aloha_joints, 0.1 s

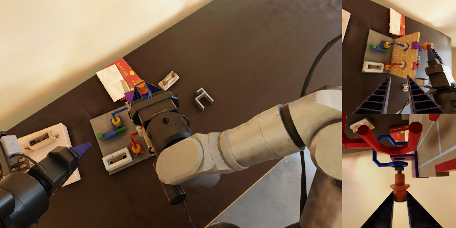R joints 34 -169 -60 -130 -45 67 -139, 500 -65 211, 88 3 -47, -3 100 1, 25. L joints -86 96 -42 -126 108 60 6, 381 114 252, 52 -49 -70, 17 -74 65, 33. Camera 191 -20 810, 32 -14 -94, -39 -92 0
[-1.496, 1.671, -0.736, -2.195, 1.885, 1.050, 0.104, 0.32, 0.588, -2.948, -1.042, -2.263, -0.785, 1.161, -2.427, 0.24]

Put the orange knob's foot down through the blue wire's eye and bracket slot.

[-1.496, 1.671, -0.736, -2.195, 1.885, 1.050, 0.104, 0.33, 0.620, -2.994, -1.035, -2.272, -0.748, 1.220, -2.369, 0.00]
